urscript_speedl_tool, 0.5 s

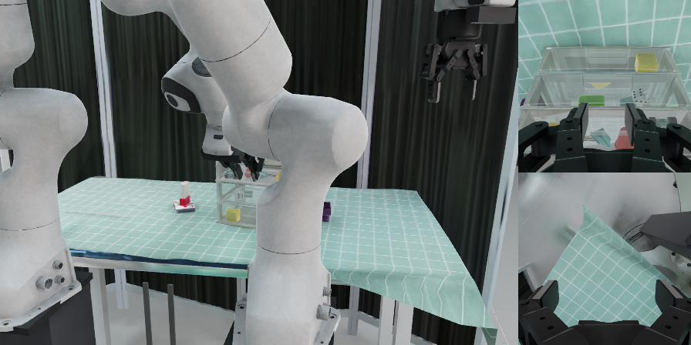R 363 95 882, 1 100 -1, -89 0 -45, 85. L -30 304 1102, 20 82 54, -93 -1 36, 34. Camera 468, 0 26 96, 100 0 0

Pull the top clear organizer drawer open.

speedl(in_tool([0.000, 0.000, 0.000, 0.00, 0.00, 0.00]), a=5) # right
rq_move(0) # right
speedl(in_tool([0.000, 0.001, 0.001, 0.00, 0.00, 0.00]), a=5) # left
rq_move(153) # left
